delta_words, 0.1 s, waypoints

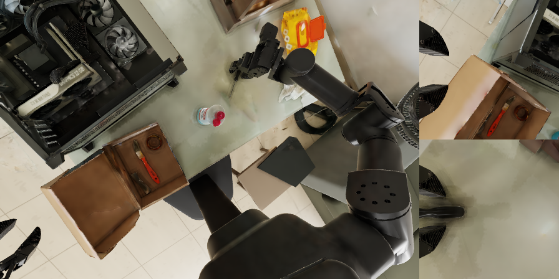R 329 858 188, 0 100 0, 93 0 -36, 42. L -302 545 -251, 14 96 26, 88 0 -48, 42. Camera 870, 23 97 -10, 97 -24 0

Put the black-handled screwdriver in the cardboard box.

R right 1 up 4 away 1 tipaway 0 close 38 L right 0 tipaway 1 cw 1 open 1
